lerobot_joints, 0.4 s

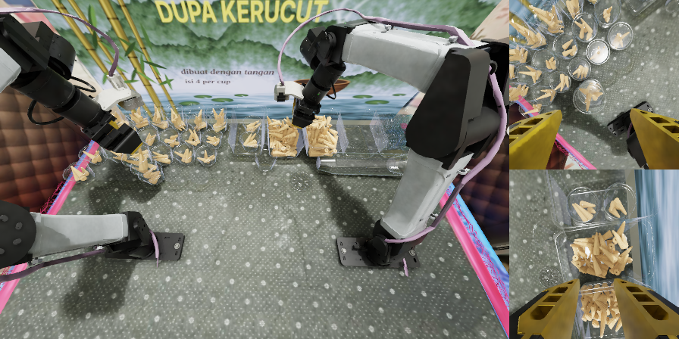R joints 23 112 100 -67 -16 -59, 364 -105 139, 6 31 -95, 99 -12 2, 46. L joints 15 72 75 -84 11 50, 215 335 209, 19 -14 -97, -59 -81 1, 90. Camera -82 5 557, 52 2 -85, 3 -100 -1
{"right_j1.pos": 23.2, "right_j2.pos": 112.5, "right_j3.pos": 99.6, "right_j4.pos": -66.6, "right_j5.pos": -15.6, "right_j6.pos": -58.7, "right_grip.pos": 48, "left_j1.pos": 14.7, "left_j2.pos": 72.0, "left_j3.pos": 74.6, "left_j4.pos": -84.2, "left_j5.pos": 10.6, "left_j6.pos": 49.8, "left_grip.pos": 95}

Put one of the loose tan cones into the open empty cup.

{"right_j1.pos": 23.6, "right_j2.pos": 113.4, "right_j3.pos": 100.6, "right_j4.pos": -68.6, "right_j5.pos": -17.0, "right_j6.pos": -60.0, "right_grip.pos": 48, "left_j1.pos": 15.2, "left_j2.pos": 72.2, "left_j3.pos": 75.7, "left_j4.pos": -84.7, "left_j5.pos": 11.5, "left_j6.pos": 49.9, "left_grip.pos": 96}
